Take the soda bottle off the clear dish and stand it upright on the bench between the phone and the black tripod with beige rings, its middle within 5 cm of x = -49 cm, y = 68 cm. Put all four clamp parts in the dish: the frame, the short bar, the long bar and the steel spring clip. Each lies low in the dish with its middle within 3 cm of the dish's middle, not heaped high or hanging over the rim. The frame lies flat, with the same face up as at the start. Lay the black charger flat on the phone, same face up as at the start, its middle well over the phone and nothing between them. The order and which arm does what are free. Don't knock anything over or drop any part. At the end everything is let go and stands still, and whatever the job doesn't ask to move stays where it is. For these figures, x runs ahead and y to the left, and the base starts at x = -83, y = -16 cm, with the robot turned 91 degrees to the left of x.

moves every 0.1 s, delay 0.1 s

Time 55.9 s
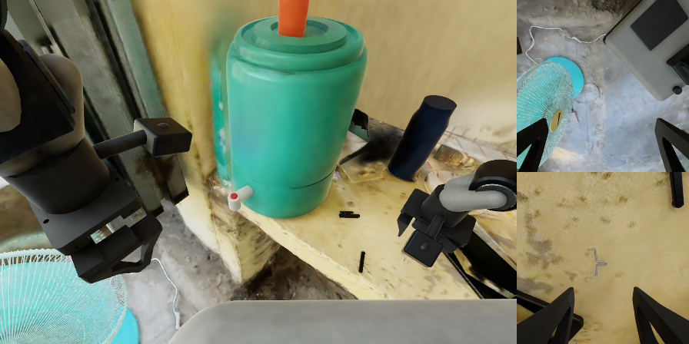C545 R576614316499600503426497567048e612509253 L460565289501600508572505430089e425498220

R499503495498498499500
R500503496
R500503496
R500503496
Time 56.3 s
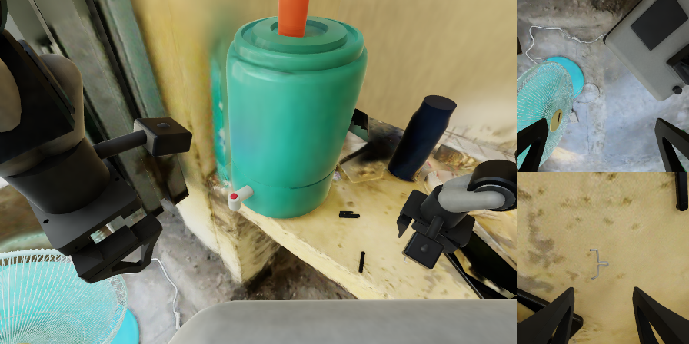C545 R576615316500600503424499565048e612510253 L460565289501600508572505430089e425498220

R500502496
R500502497
R500501498
hold
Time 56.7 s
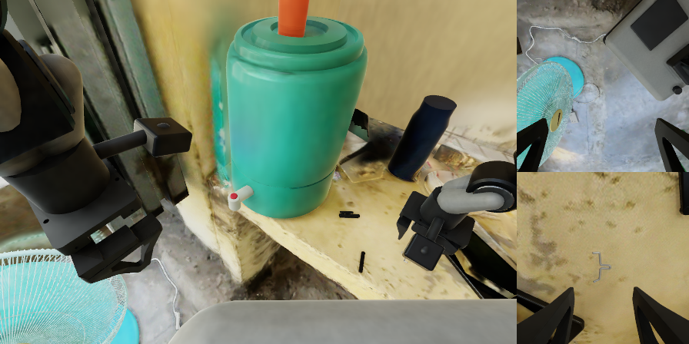C545 R576615315501600502424500565048e612510254 L460565289501600508572505430089e425498220

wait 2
R500502500500500500496
R500505499
R500507499
R500505500
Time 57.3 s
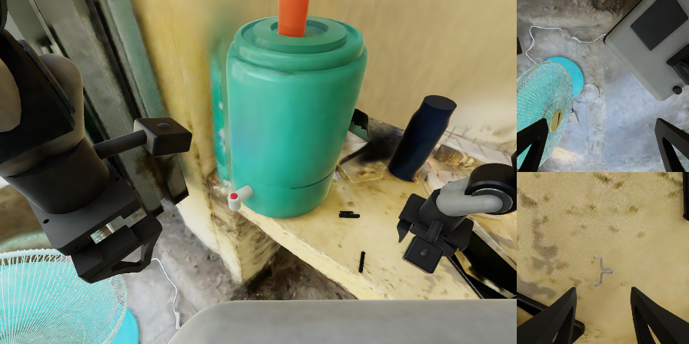C545 R576616314501600500423500564044e612510254 L460565289501600508572505430089e425498220

R501504502501502500495
R502505503501502500495
R501506502
R501504502
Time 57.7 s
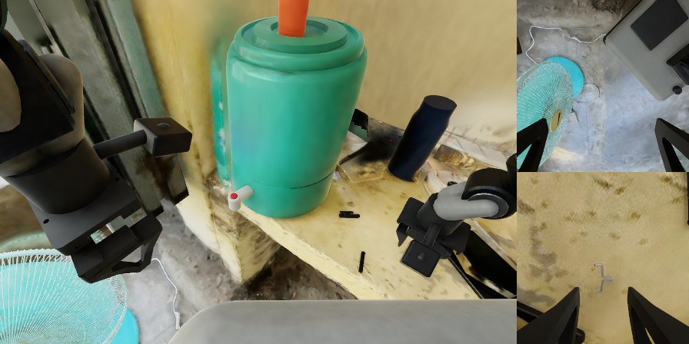C545 R575618313501600500424500564039e612511255 L460565289501600508572505430089e425498220

R502504502
R502505503
R502507503501502500500
R501505503
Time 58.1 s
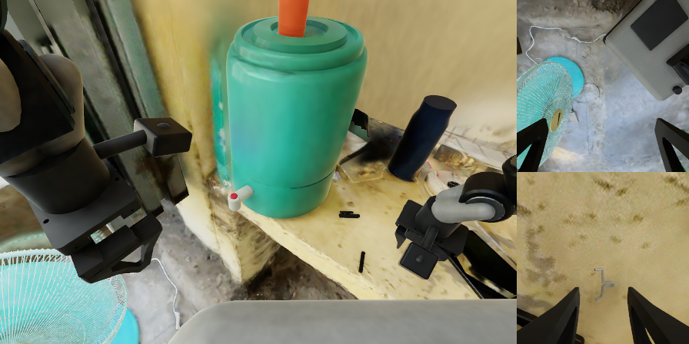C545 R575620313501600500424500565039e612512256 L460565289501600508572505430089e425498220

R502505502
R502505503
R502506503
R501505503
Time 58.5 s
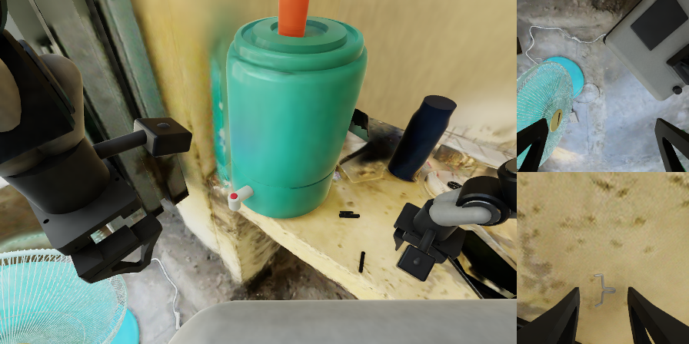C545 R575622313501600500424500565039e612513257 L460565289501600508572505430089e425498220

R501504502
R502504502
R502504503
R502504503
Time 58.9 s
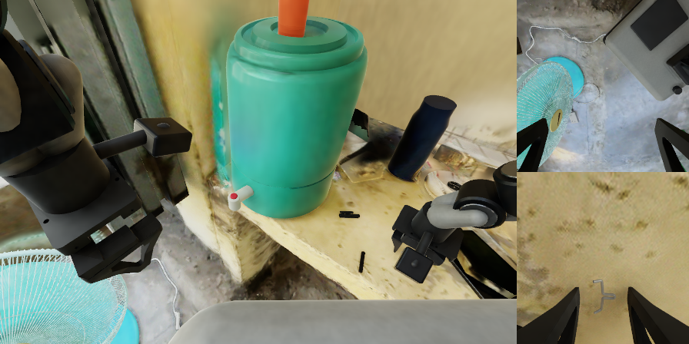C545 R575624313500600500424500565039e613513258 L460565289501600508572505430089e425498220

R502504503
R500500500500500500500
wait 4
R500499501
R500499501500500500461
R500499500500500500461
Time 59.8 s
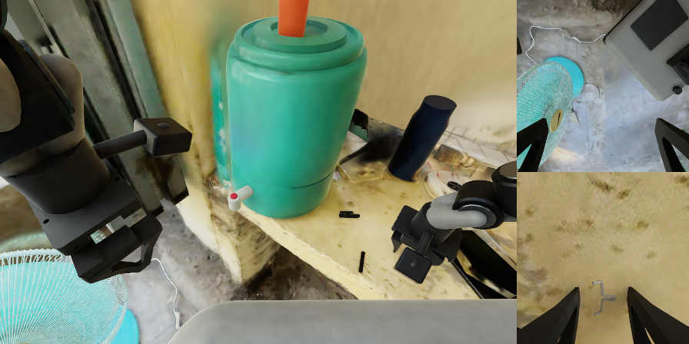C545 R575624313500600500424500565032e613514258 L460565289501600508572505430089e425498220

R501500500500500500475
R501500500500500500483
R501500500500501500483
R501500500500501500483
R500493500
R500486500
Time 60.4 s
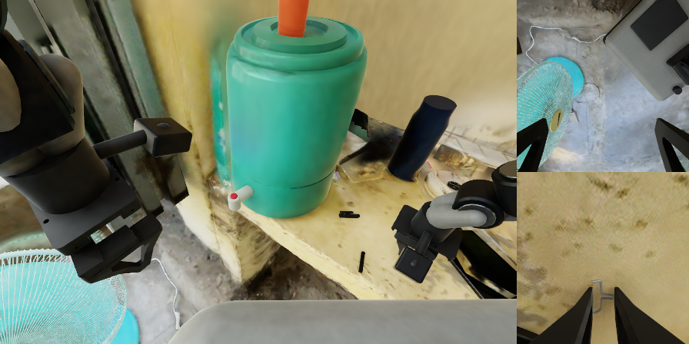C545 R575624313500600500424500565017e612513258 L460565289501600508572505430089e425498220

R500474500
R499465502
R499475504
R500488505
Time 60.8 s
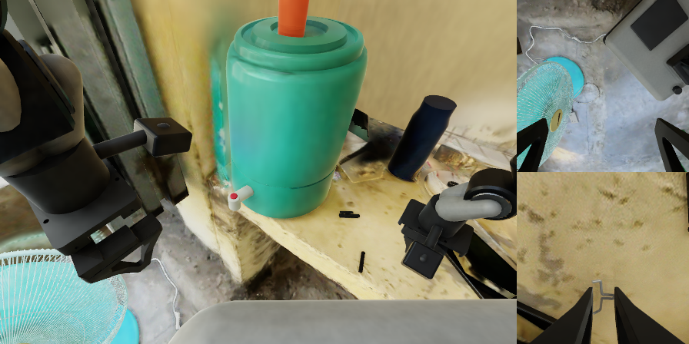C545 R575616312500600498424501565017e612510254 L460565289501600508572505430089e425498220

R499496503
R498497501
R498497501
R498497501
R499498502
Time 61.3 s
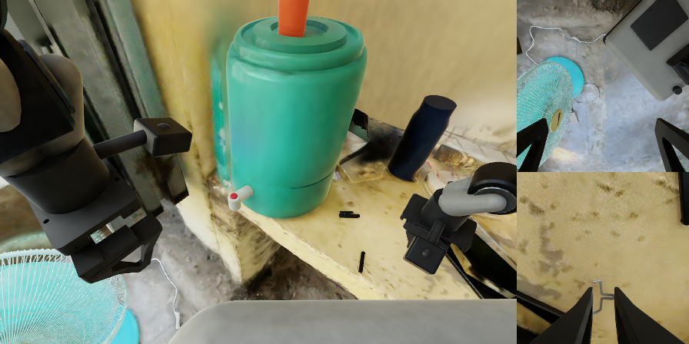C545 R575615312501600499424501565017e612509253 L460565289501600508572505430089e425498220

R499498502
hold
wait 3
R506500506500502499490e500501502
R521502521501509498490e501504509
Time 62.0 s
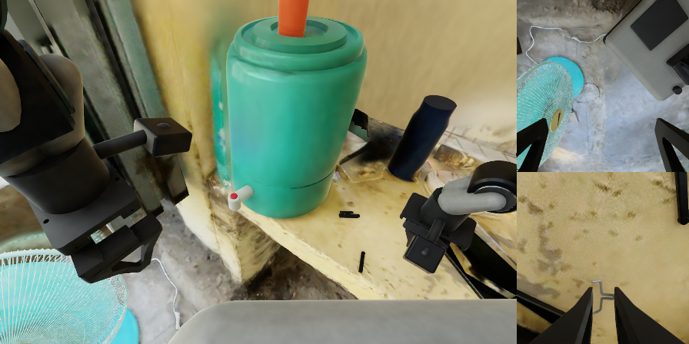C545 R575614313500600500424501565017e612509253 L460565289501600508572505430089e425498220

R542504541501519496490e502509517
R559507553501527495490e503514524
R564507557501532497490e502519528
R566509552500536499490e502522528
